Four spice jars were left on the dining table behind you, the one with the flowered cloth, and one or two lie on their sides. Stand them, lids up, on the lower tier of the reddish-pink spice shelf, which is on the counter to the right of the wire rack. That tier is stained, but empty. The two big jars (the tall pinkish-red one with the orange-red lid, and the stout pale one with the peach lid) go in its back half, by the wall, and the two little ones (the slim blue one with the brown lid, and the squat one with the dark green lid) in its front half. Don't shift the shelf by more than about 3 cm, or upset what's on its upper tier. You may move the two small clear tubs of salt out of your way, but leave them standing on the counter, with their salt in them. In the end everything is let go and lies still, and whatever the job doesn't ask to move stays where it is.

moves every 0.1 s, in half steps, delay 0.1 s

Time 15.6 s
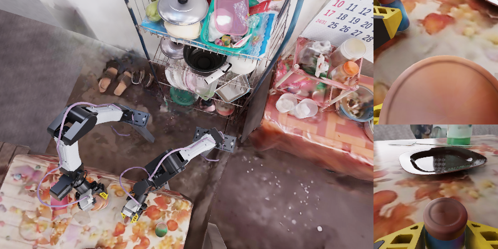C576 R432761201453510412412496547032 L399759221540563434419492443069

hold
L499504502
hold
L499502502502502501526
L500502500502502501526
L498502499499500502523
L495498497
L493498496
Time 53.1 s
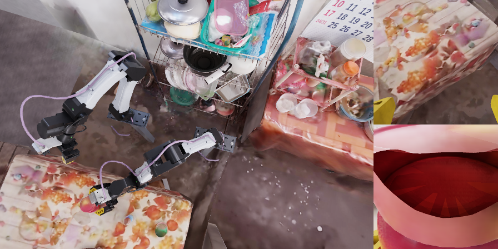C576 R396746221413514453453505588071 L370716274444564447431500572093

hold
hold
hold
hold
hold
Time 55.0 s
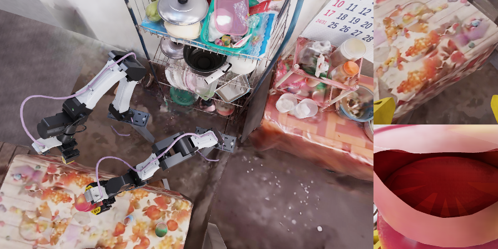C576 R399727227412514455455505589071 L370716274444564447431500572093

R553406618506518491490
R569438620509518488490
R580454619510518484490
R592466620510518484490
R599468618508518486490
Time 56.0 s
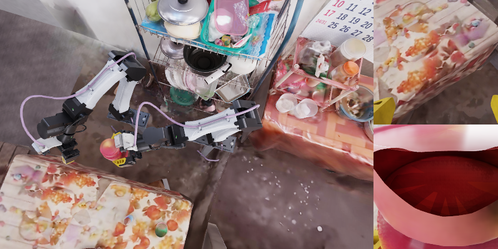C576 R435691276403511480480504598071 L370716274444564447431500572093

R616568616508532479490
R614584614506538477490
R612594613504542476490
R608600614502548476490
R605604619502552478490
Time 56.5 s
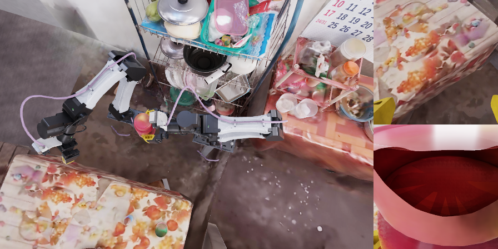C576 R461697300401512506506502600071 L370716274444564447431500572093

R601598625500560477490
R601588626497566479490
R601560625495570480490
R604538627494574484490
R615522618493578488490
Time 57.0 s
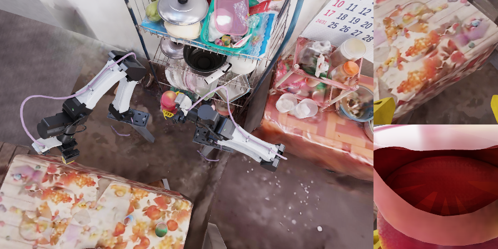C576 R483706327415512552552501585071 L370716274444564447431500572093

R624512608492578490490
R636506588492578492490
R647502579491578494490
R654496558493580494490
R656492542493578496490
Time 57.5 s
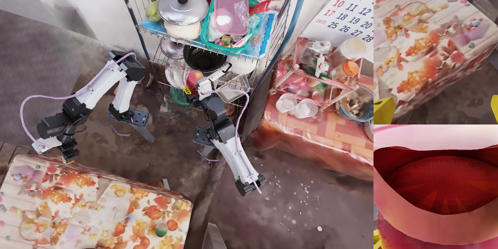C576 R516709351467517593594501533071 L370716274444564447431500572093

R654494519493576496490
R659498508490576497490
R662502492488578499490
R657504480485576500490
R652484475492568500490
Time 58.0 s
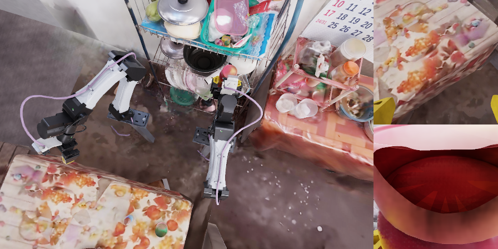C576 R548709353520519596598501480071 L370716274444564447431500572093

R653462471499564498490
R660440477502556492490
R658420489505544489490
R660418506504528486490
R664424515504518485490
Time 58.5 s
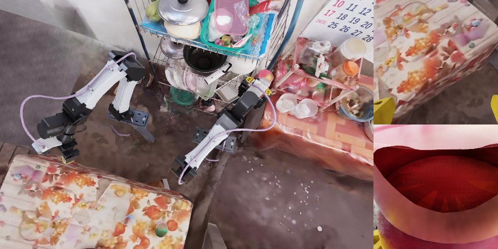C576 R583706345563526574576500435071 L370716274444564447431500572093

R666444524505506483490
R667458526503498480490
R666482528503490480490
R662494529503484480490
R653514531504478478490
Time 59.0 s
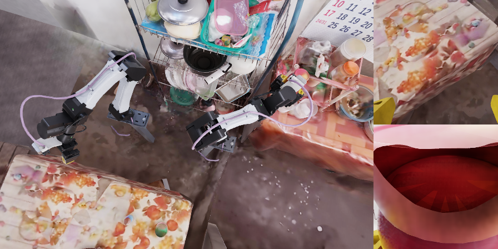C576 R618709346570530565568499427071 L370716274444564447431500572093

R644536533504474478490
R629566530503470480490
R616588529505470481490
R596610522505470483490
R583622514504470485490
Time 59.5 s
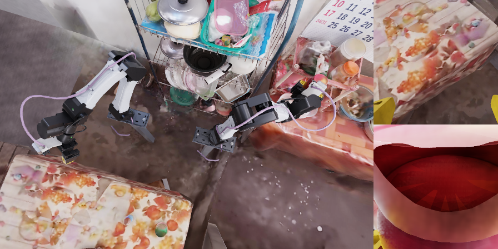C576 R646727349564528572575498434071 L370716274444564447431500572093

R562628506504472486490
R551632503505474491490
R531610508503478495490
R520592518502480499490
R514556526502482499490
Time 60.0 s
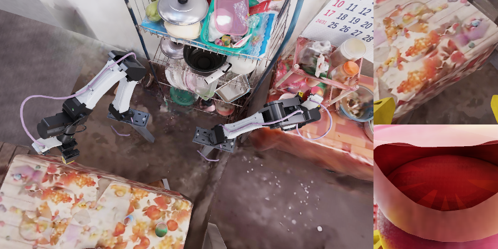C576 R658757348556527578582499442071 L370716274444564447431500573093

R514536533502484499490
R505526526502486501490
R496526522501488504490
R490530516500490506490
R488534513500492508490
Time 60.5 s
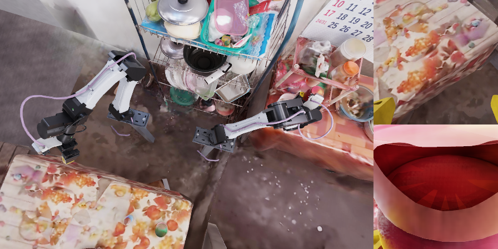C576 R661757350554524581584497445071 L370716274444564447431500573093

R491534512498492508490
R491534512498492508490
R491530510498494508490
R490522506500496508490
R493514502500498506490
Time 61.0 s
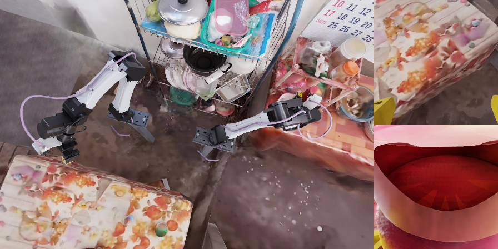C576 R660761351551525582585498448071 L370716274444564447431500573093

R498506501
R500504500
hold
hold
hold
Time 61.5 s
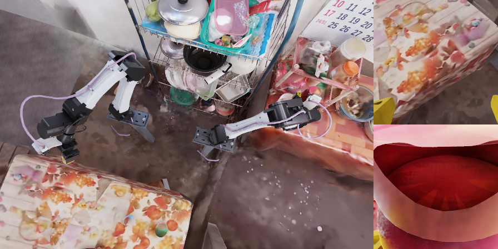C576 R660761352550526583586499448071 L370716274444564447431500573093

hold
R501514511497496505490
R503526521493492511490
R508522533495490509490
R509516538499492504490
R510504540503494497490
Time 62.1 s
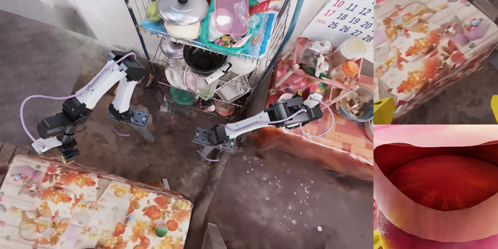C576 R662763355547528584587501451071 L370716274444564447431500573093

R514494541506494491490
R516488542509496488490
R518482540514496487490
R516480540516496486490
R514480539518496486490
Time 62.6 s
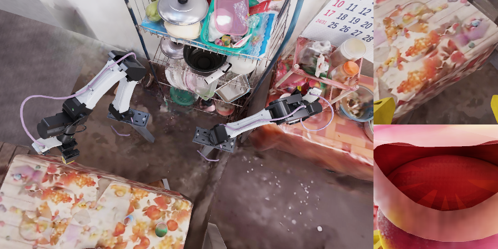C576 R664766365543524587589500455071 L370716274444564447431500573093

R512480539519498484490
R509482538519498484490
R507484535519498484490
R508484531519500484490
R509488529518502486490
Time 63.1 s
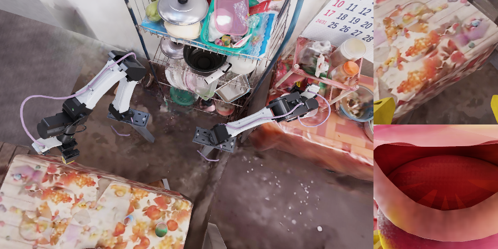C576 R665768372541514590591500458071 L370716274444564447431500573093

R509492527518502486490
R509498529516504488490
R509504529513504489490
R510508532508506494490
R510512532505508497490
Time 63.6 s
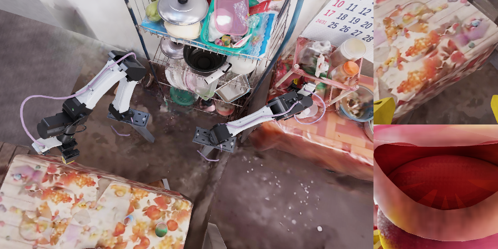C576 R664772379539507592592501461071 L370716274444564447431500573093

R512510532500508500490
R514514533498510501490
R514516531493510504490
R514520531490512506490
R513522530488510507490
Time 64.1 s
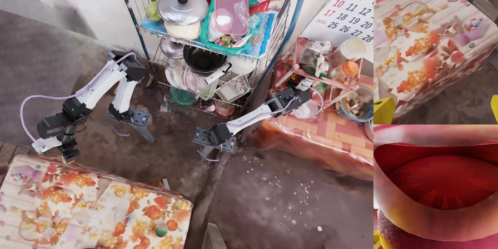C576 R663775387538508592593502462071 L370716274444564447431500573093

R512522532486510505490
R513520530486510505490
R513520530485510502490
R514518526487508503490
R512516524487508501490
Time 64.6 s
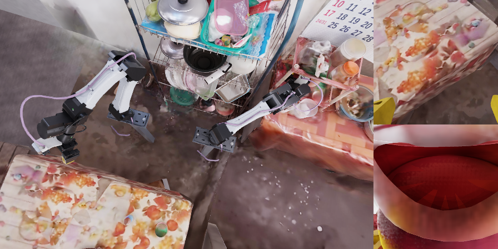C576 R663777395538516591592503461071 L370716274444564447431500573093

R512510518490508497490
R513506512493506496490
R513504506498506493490
R514502504500506492490
R513500499500506494490
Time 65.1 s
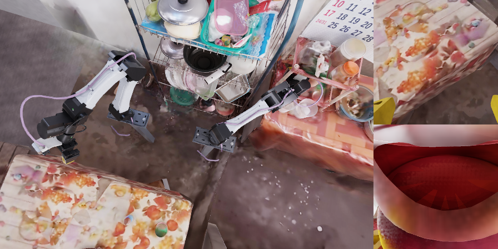C576 R663779400537520591592502461071 L370716274444564447431500573093

R513496499500506492490
R511494499500506494490
R511494497500506494490
R511494497500506494490
R511494497500506494490
R511494499500506494490
R509494498500504494490
R506494500
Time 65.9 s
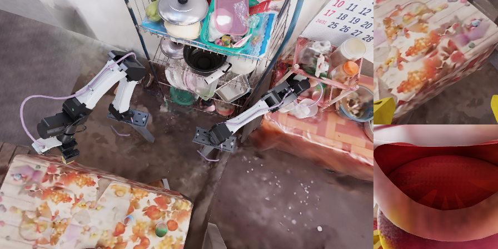C576 R664780400540520590591500460071 L370716274444564447431500573093

R502496499
R502496499
R500496500
hold
R500496500
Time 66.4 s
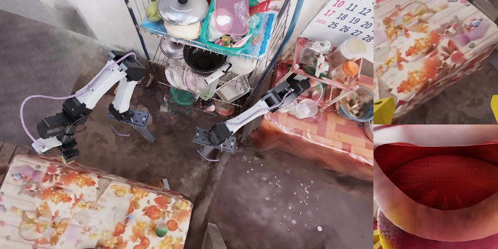C576 R665780399540519589591499459071 L370716274444564447431500573093

hold
hold
hold
hold
R500500500502500501521
